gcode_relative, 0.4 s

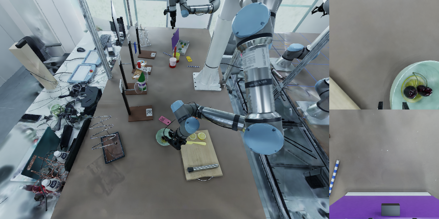R 348 -652 241, -12 3 -99, -29 -96 0, 55. L 335 692 76, 24 -14 -96, 82 -49 28, 30. Camera 403 1107 996, 1 -59 -80, -100 -4 2

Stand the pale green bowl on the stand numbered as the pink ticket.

T1 G91 G1 X0.0 Y0.0 Z0.0 A0.0 B0.0 C0.0 S54.4
T2 G91 G1 X3.9 Y-0.7 Z-12.6 A0.0 B0.0 C0.0 S0.3
